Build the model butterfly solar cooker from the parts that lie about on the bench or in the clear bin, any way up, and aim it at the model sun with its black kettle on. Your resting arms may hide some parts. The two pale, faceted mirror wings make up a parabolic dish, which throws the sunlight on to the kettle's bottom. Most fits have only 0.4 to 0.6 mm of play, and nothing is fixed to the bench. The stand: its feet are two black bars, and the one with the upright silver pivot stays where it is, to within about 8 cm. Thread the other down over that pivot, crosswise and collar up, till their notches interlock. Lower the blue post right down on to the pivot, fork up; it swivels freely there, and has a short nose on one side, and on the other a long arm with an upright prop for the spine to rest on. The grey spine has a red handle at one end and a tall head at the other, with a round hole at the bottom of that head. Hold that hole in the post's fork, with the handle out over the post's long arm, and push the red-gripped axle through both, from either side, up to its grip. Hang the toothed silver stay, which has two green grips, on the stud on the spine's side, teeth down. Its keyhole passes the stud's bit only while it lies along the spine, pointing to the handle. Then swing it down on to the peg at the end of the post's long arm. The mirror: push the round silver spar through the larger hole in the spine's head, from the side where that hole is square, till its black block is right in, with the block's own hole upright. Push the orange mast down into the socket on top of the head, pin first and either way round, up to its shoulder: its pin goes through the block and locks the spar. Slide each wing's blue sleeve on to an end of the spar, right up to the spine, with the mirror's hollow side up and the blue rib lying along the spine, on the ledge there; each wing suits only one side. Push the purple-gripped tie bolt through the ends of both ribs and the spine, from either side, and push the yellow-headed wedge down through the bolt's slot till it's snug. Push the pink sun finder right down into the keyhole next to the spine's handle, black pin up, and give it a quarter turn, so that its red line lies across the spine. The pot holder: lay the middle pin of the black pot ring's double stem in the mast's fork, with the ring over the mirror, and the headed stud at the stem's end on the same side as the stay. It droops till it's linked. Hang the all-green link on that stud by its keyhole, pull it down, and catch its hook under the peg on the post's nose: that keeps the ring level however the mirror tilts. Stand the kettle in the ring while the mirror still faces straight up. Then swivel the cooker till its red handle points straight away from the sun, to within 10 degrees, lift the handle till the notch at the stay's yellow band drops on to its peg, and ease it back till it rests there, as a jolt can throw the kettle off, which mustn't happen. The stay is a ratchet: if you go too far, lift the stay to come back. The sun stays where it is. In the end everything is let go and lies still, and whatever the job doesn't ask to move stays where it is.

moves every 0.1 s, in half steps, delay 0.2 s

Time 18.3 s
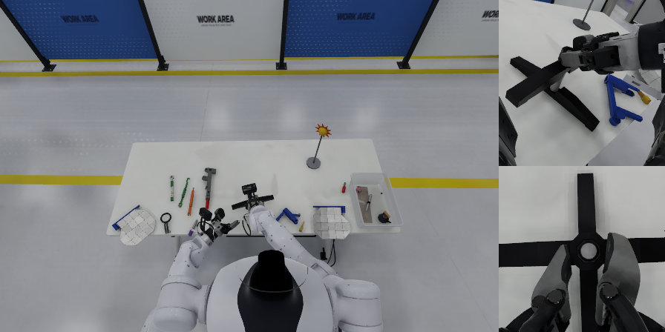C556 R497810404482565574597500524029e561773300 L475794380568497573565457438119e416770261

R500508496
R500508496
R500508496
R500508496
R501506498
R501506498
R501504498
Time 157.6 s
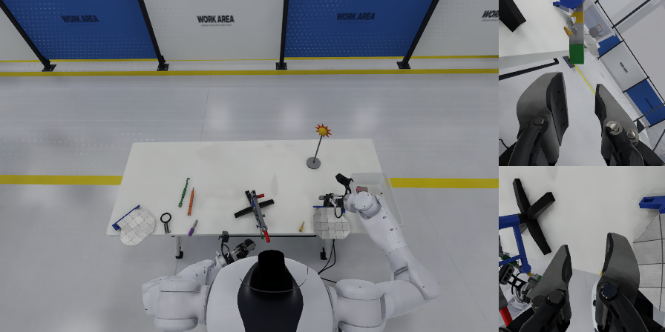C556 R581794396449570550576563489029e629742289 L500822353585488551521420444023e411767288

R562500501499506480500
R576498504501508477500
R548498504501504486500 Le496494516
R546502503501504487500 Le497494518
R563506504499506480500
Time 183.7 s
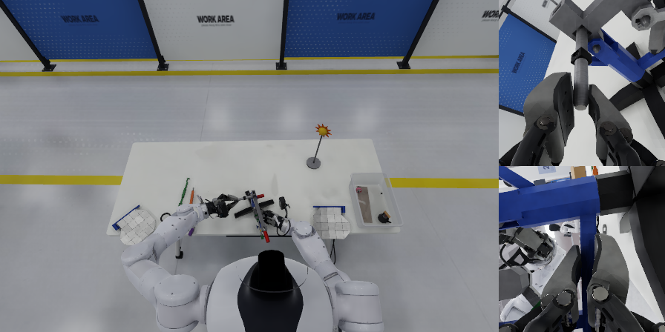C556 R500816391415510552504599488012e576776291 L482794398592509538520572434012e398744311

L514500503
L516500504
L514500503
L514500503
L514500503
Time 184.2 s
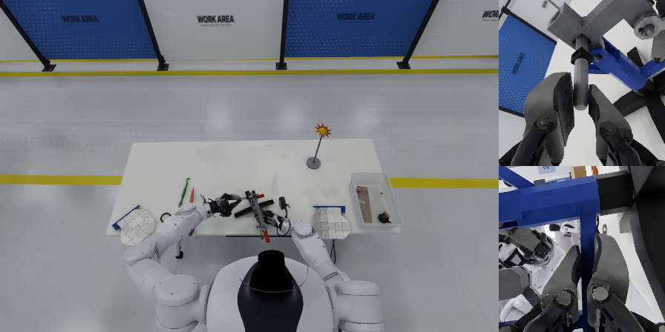C556 R500816391415510552504599488012e576776291 L485794398592509538520572434012e399745312

L514500501
L514500503
L516500504
L516500504
L514500501
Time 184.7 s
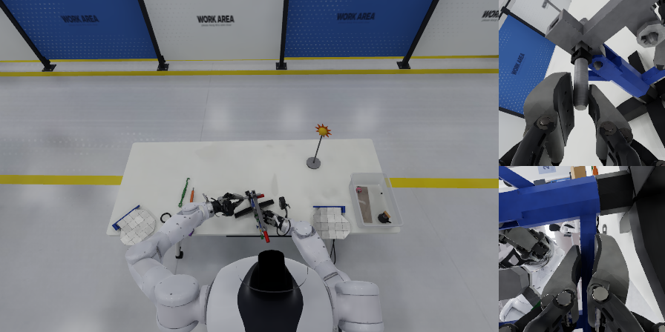C556 R500816391415510552504599488012e576776291 L488794399592509538520572434012e401745313

L516500504
L514500503
L514500503
L512500503
L510500502
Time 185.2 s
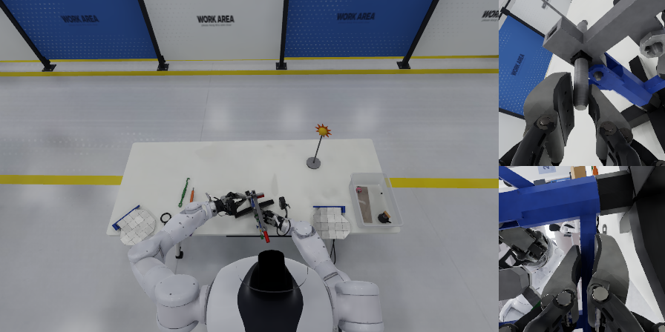C556 R500816391415510552504599488012e576776291 L491794400592509538520572434012e402746314

L508500501
L506500500
L504500500
hold
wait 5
R500500500500500500514 L502500501500500500514
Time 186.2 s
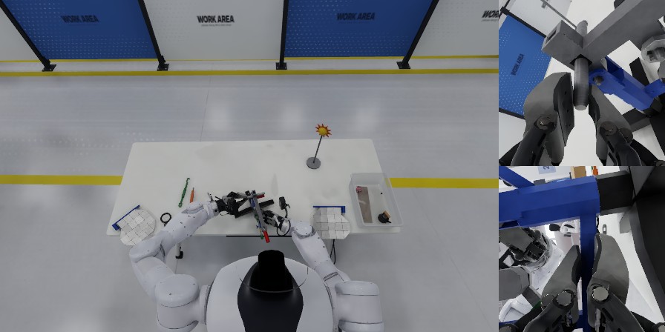C556 R500816391415510552504599488012e576776291 L492794400592510538520572434012e403746315

R500500500500500500511 L502500501500500500511
R500500500500500500508 L500498500500500500508
hold
hold
L496502500
R510500497 L486500497
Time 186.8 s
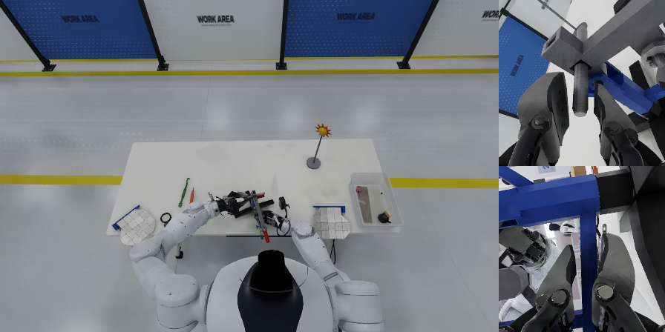C556 R500816391415510551504599488022e576776291 L493793400592509538520572433022e403746315

R521498491 L477498493
R538494481501502498500 L460498486501502503500
R550490472501502496500 L449500482500502504500
R556480468508502490500 L441506487501504513500
R558470467512504485500 L439510491503506519500
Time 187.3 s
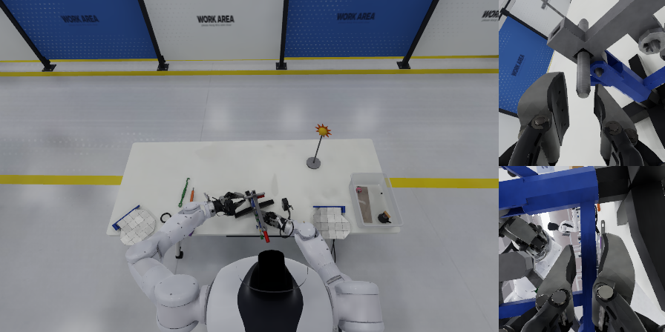C556 R505815388415511551505599488022e580776287 L488793399592510538519573434022e400744314

R537476478511504489500 L460502499504504512500
R529468477515504484500 L462508504505506519518
R535458471520506476500 L455518506506512533518
R528466479515504484500 L461508510505506521512
R517464479515504484500 L463506513506506522500
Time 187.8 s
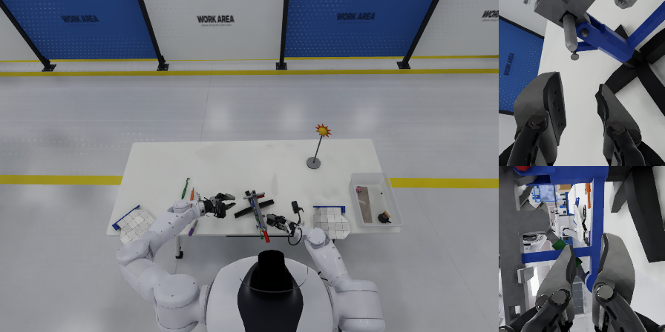C556 R516809381419516556519598498022e591776275 L476796397591525532502576435033e395739312

R522458477520506476500 L454520508507512531500
R521446474524506471500 L442516516508512535500
R514446475524506471500 L439516519508510535500
R506446479524506471500 L442516516509512538500
R500448483524506471500 L442516516509512538500
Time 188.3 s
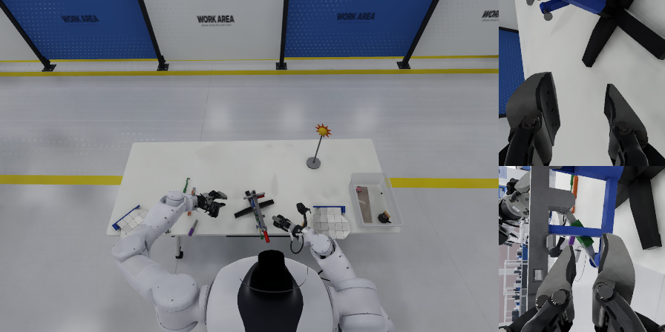C556 R521800375426523563540591514022e600772265 L464800399584547526476577441040e393733315

R494448489524506473500e506494479 L445514515508512535500
R488450491524506473500e501496486 L443516514508510535500
R484452498526506474500 L443518514508512535500
R478454502524504473500 L442518516508512535500
R475456509524506473500 L445518515507512537500
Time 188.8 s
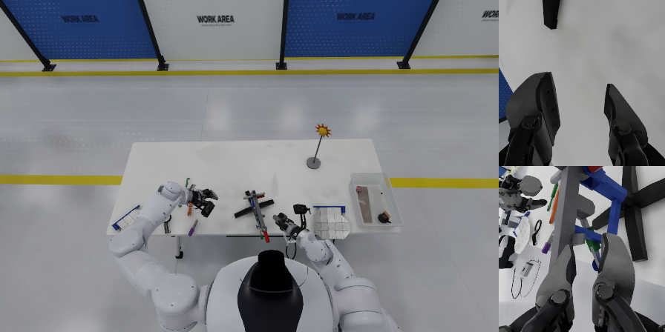C556 R522788372438527573564571528022e603770260 L450806403567571522445567451040e393727318

R471452519526506474500 L447516513507512537500e505494509
R466456525526504474500 L447516513508512535500e505496509
R465458534524504471500 L452516513508512533500
R466466536521504474500 L448520512508512535500
R470470538520504478500 L449518514508512535500
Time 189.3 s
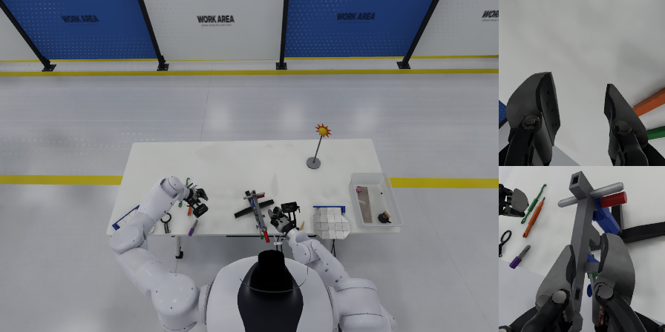C556 R516779377450526583582544536022e601771267 L434811406542588522421547462040e394724320

R480482529515504484500 L452518511506512535500
R484490517508502490500 L460514510505510530500
R491496512505500493500 L468510509504508523500
R494496509 L476510507503508519500
R499500504 L481508505503506514500
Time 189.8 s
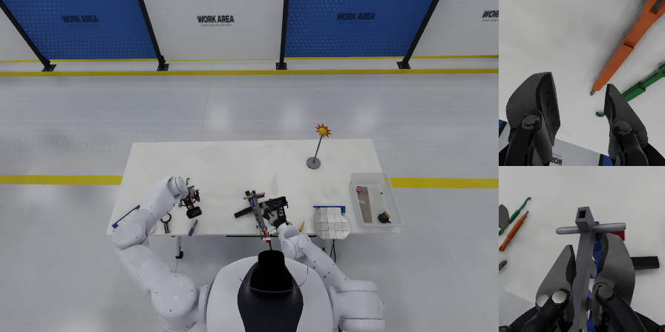C556 R511774383456522587589526538022e597774276 L421815409517596524407524472040e396722322

R499500502 L483508504502504512500
L485506505502504512500
L488506504503504510500
L493502502e505484509
L493504502500502504500e506482511
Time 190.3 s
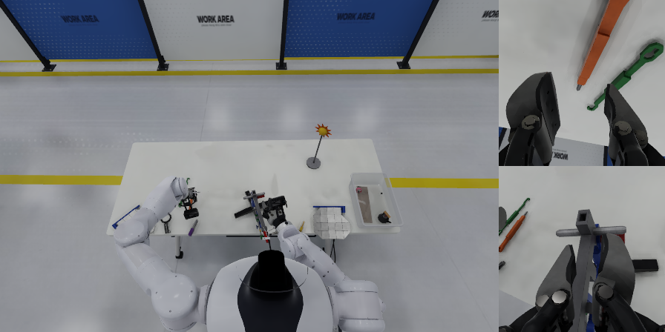C556 R511773384456522587589525539022e596774277 L416817410507596526403513477040e397721324

L490502504501504509500
L491502505501504509500
L495502502
hold
hold
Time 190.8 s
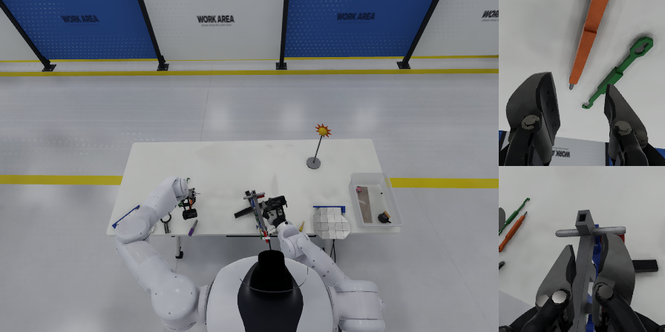C556 R511773384456522587589525539022e596774278 L414818411502596526402508479040e398719325

hold
L500512504
L501524509
L503538510
L504544510
L503544508
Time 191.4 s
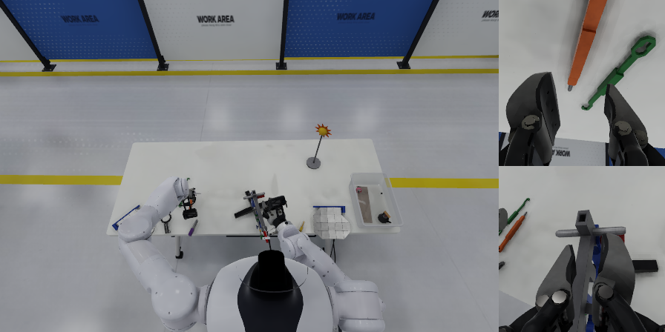C556 R511773384456522587589525539022e596774278 L413820412501596527402507479040e400720327

L503542508501500498500
L502534505
L501526503e521508513
L504516501e515502510
L499508502
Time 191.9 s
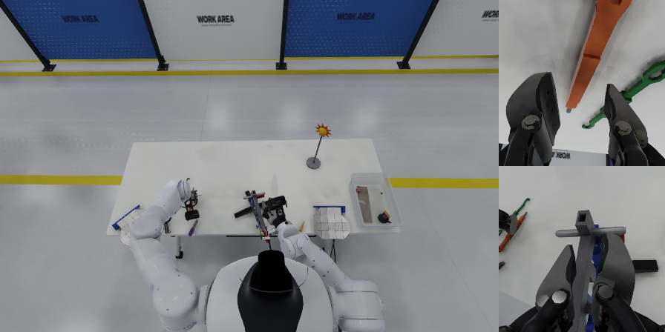C556 R511773384456522587589525539022e596774278 L414829415502596527403508479040e405726330

hold
hold
L501502498500502500460
L501502498500502500460
L501502498500500500473
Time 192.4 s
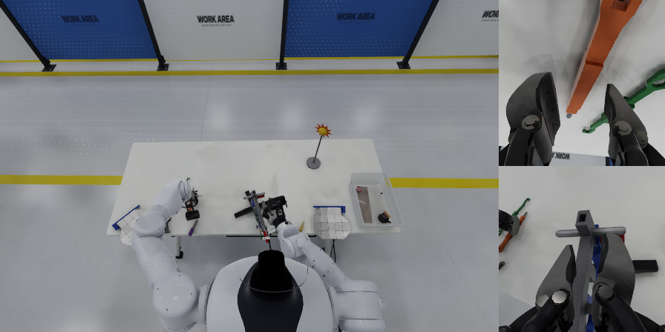C556 R511773384456522587589525539022e596774278 L414831415502596527402508479033e407726331

L501502498500500500490
L501502498500500500490
L501502498498500499490
hold
hold
L501496498
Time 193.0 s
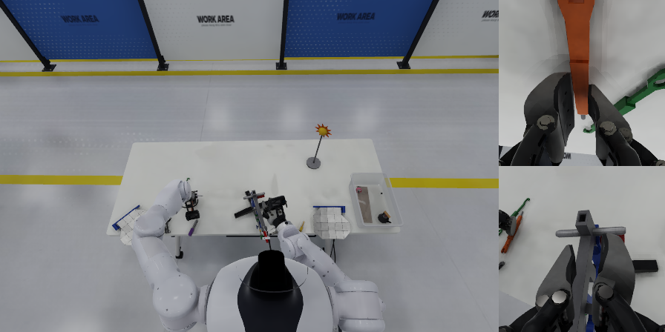C556 R511773384456522587589525539022e596774278 L414831415502596528402508480012e407726331

L501490496
L501478496
L498468499
L497462503
L497464501
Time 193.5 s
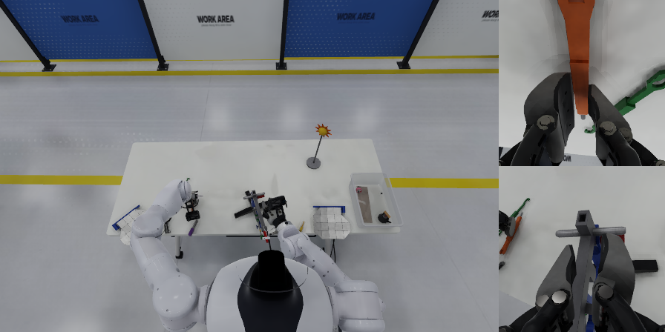C556 R511773384456522587589525539022e596774278 L415829414502596526402508480012e406725330

L499470504
L498476506
L498484506
L497492503
L497494503
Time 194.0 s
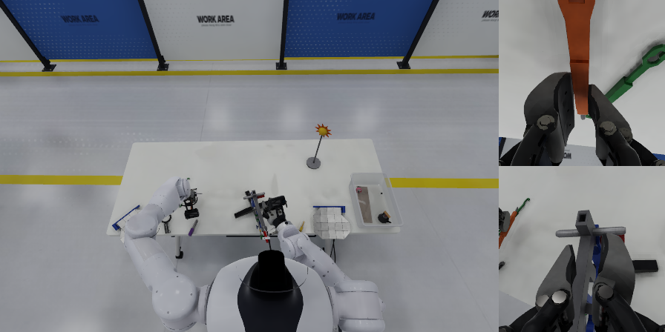C556 R511773384456522587589525539022e596774278 L415823414502596527402508480012e403721329

L497494503
L497494503
L497496503
L499496504
L499498502
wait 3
R500496504496494494500 L511490483498496495490
R501492509493488491500 L522482466494490489490
R503482514493484486500 L534474451490486483490
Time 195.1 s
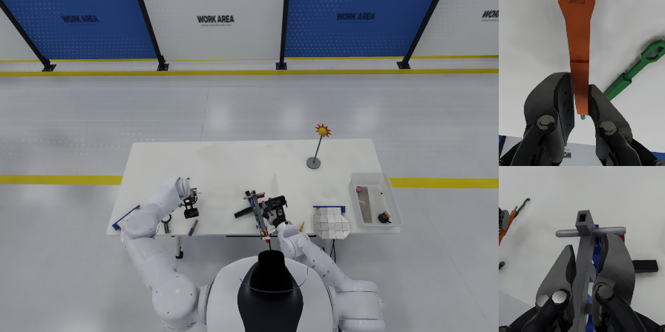C556 R510774384455523587589524539022e597773279 L415822413503596526403508479012e402720328

R504482517491482484500 L540470447487484480490
R504480517494486487500 L534476458490488483490
R504480517494486487500 L533474459490488483490
R502484516491482484500 L541470452488484480490
R506484517493484484500 L535474460490486483490
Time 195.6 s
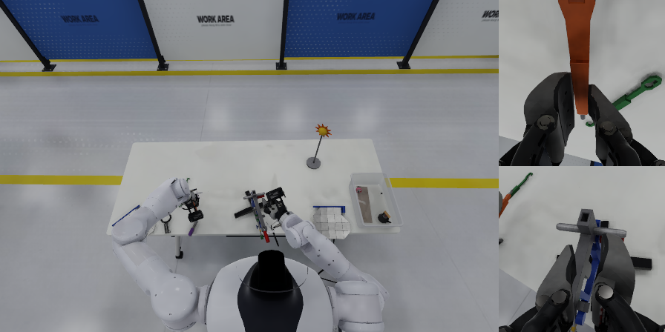C556 R510771387447535577585518550022e600770288 L423817402513597518408519466012e395717323

R506484517493486484500 L537472461490486481490
R505488515491484484500 L543468457487484478490
R505488515496488490500 L535474466490488483490
R507490514498494493500 L537476467488486482490
R505496509496494494500 L546470460485482477490
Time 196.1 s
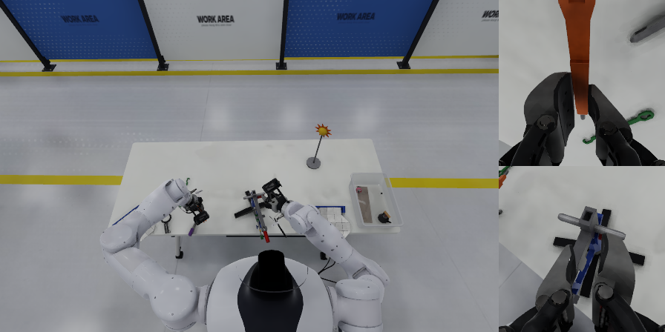C556 R510768389441548565578511562022e602765300 L432809392528595511418529451012e390715317

R504496506498496495500 L533478470491488486490
R505498504 L534476475489486485490
L549468470484482476490
L533478481491488484490
L533478483491488486490
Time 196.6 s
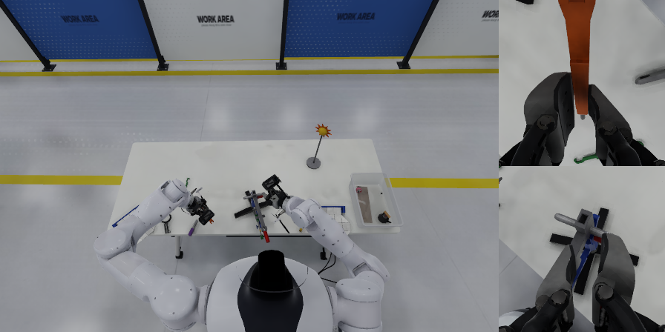C556 R511767391441551562576509564022e602763303 L442802384542591505431535436012e387715313

L547468478485480477490
L558460480482478474490
L554464483482480474490
L556464490482480474490
L554464494482478476490e499494502
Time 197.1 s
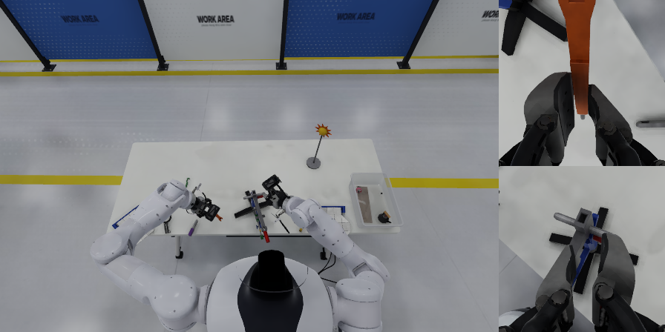C556 R511767391441551562576509564022e602763303 L454794379559581502451538422012e386716311

L558462501482478474490e502492507
L558462506484480474490
L559462513484480474490
L561462514484480474490
L561464520484480474490
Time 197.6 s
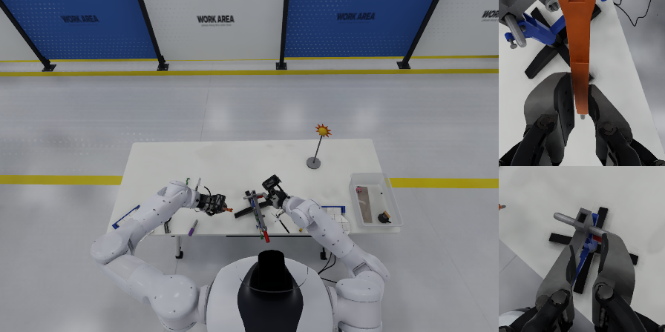C556 R511767391441551562576509564022e602763303 L469784380576565504477533408012e386716311

L561464524484480476490
L539480516491488486490e510494517
L538480519491488486490e512494520
L545470528487484480490
L540476524491488486490
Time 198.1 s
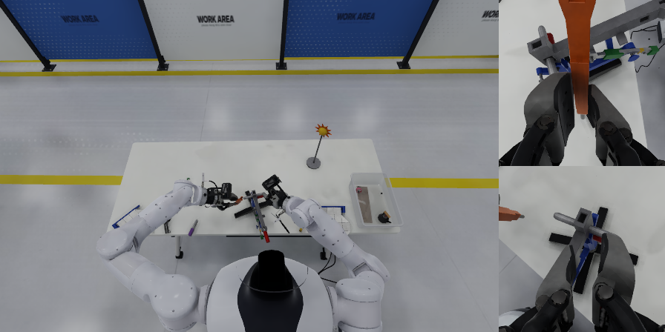C556 R511767391441551562576509564022e602763303 L482775385586550511499523403012e389718315

L538478528489488485490
L542476534488486482490
L539478531489486485490
L533484524492490488490
L528486522494492489490
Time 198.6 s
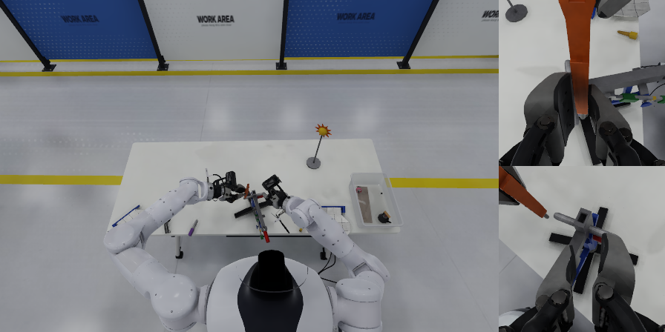C556 R511767391441551562576509564022e602763303 L492768392591537518514512402012e392719320

L522488520493492491490
L517492516494494493490
L515494512496496494490
L512496509
L510496508497496497490
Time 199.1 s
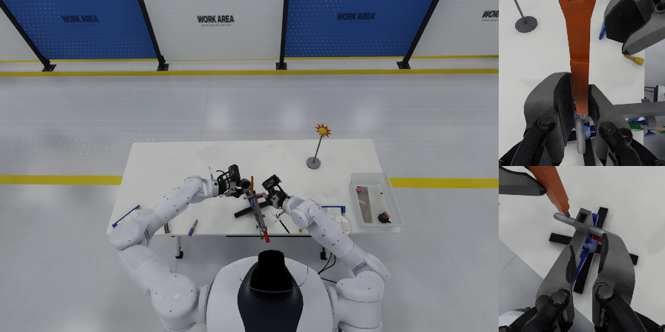C556 R511767391441551562576509564022e602763303 L498764397593531522522505402012e395720323

L512494509498496495490
L512496509498496495490
L512496509497496497490
L509496506
L506498502
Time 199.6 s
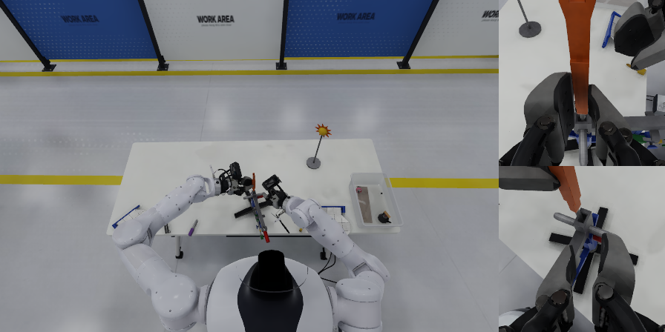C556 R511767391441551562576509564022e602763303 L500763400593528524525502403011e397721324

hold
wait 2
L499504502
L497508501497500501490
L497512501
L501516498
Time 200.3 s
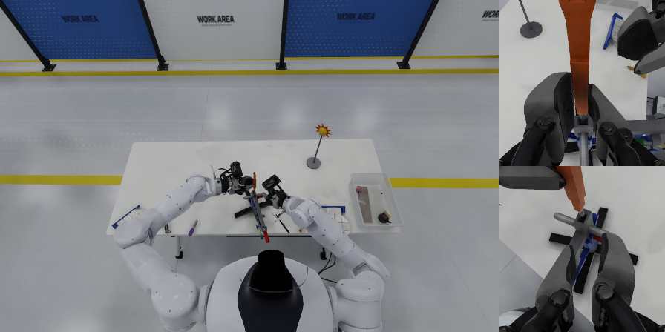C556 R511767391441551562576509564022e602763303 L501763401593528525526501403011e397721324

L501516498
L501516496
L501516498
L501516498
L501516498
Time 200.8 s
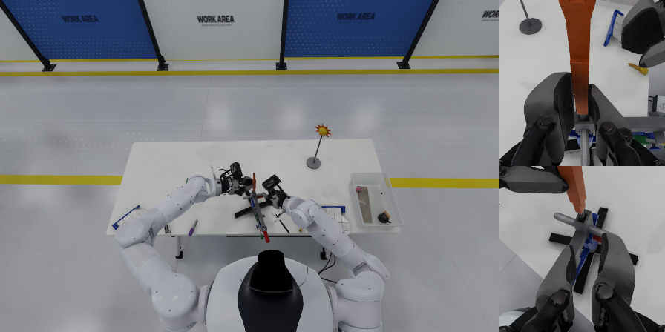C556 R511767391441551562576509564022e602763303 L500766401593528525526501403011e398722325

L501516496
L501516496
L501516498
L501516498
L501516496
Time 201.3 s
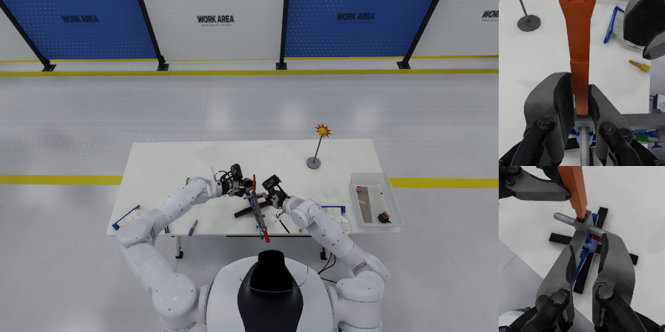C556 R511767391441551562576509564022e602763303 L500769401593528525525501403011e399724325

L501516496
L501518498
L501516498
L501518498
L499522497
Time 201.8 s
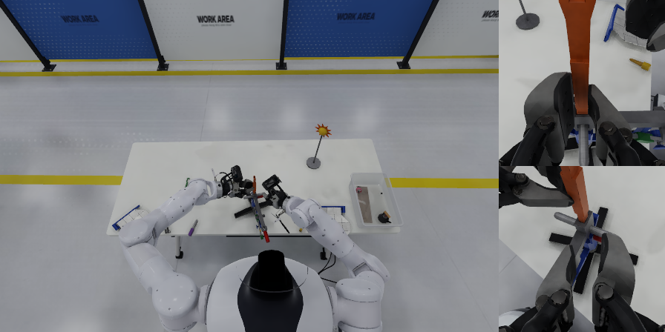C556 R511767391441551562576509564022e602763303 L501772401593528524525501403011e400725325

L497524497
L499522497
L500516500
L501514498
L499510497
